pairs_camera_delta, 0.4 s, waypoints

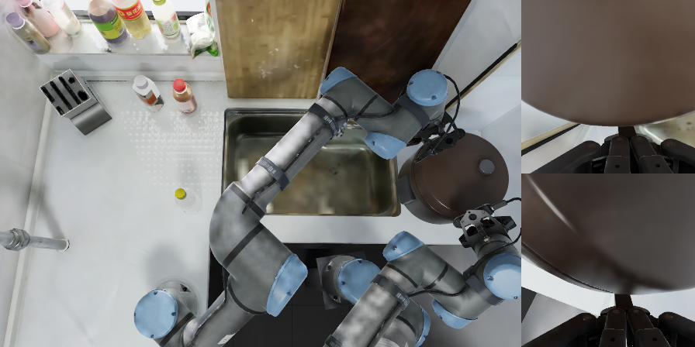R 571 125 971, 36 -23 90, 74 -51 -43, 0. L 447 -95 1031, 37 26 89, -81 56 17, 0. Camera 1256, 0 -25 -97

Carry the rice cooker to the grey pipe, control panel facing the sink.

R: position x=-34 y=-54 z=-48 rotation rx=+0.5 ry=-1.7 rz=-6.2 grip=+1 | L: position x=-51 y=-31 z=-58 rotation rx=-0.1 ry=-0.7 rz=-5.7 grip=+1
